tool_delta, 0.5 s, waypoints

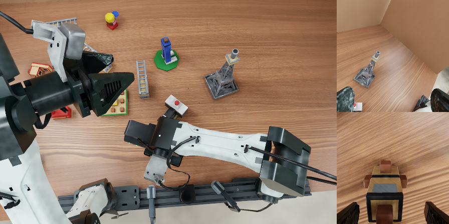R -19 810 128, -3 100 1, -94 -3 34, 62. L -93 406 209, 82 29 50, 58 -43 -70, 63. Camera 883, -1 95 31, 100 1 0

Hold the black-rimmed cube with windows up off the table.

R497494514504499501499 L500500500
